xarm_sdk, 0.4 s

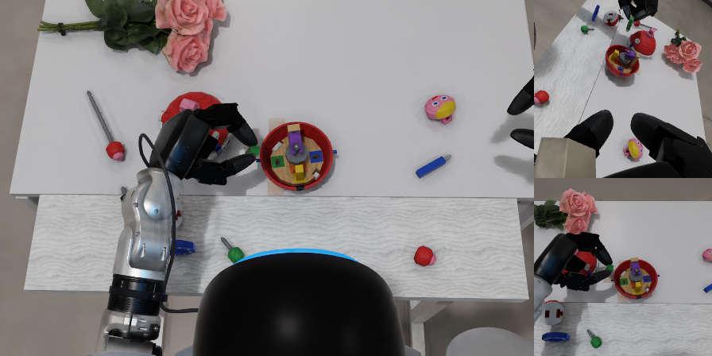R 300 -250 204, 12 82 -55, 89 15 43, 16, tips -8 66 125, -12 89 122, -48 36 55. L 307 63 132, -1 -91 -42, 95 -14 27, 10, tips 16 77 121, 16 92 126, 51 47 52. Camera -1 2 845, 35 5 -93, -1 -100 -6
right.set_servo_cartesian([299.6, -249.9, 204.0, 142.1, -45.7, 128.9])
right.set_gripper_position(139)
right.move_thumb(-8.1, 65.6, 125.3)
right.move_index(-11.9, 89.1, 122.5)
right.move_middle(-47.5, 36.4, 55.3)
left.set_servo_cartesian([306.6, 63.2, 132.0, 146.7, 60.0, 52.3])
left.set_gripper_position(85)
left.move_thumb(15.7, 76.8, 121.2)
left.move_index(15.9, 91.8, 126.0)
left.move_middle(51.4, 46.8, 52.0)

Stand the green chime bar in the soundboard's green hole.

right.set_servo_cartesian([299.6, -249.8, 204.0, 142.1, -45.7, 128.9])
right.set_gripper_position(193)
right.move_thumb(-8.0, 65.9, 125.3)
right.move_index(-11.9, 88.9, 122.4)
left.set_servo_cartesian([324.4, 42.8, 114.1, 147.7, 71.0, 58.5])
left.set_gripper_position(0)
left.move_thumb(15.8, 76.4, 121.3)
left.move_index(16.1, 92.4, 126.2)
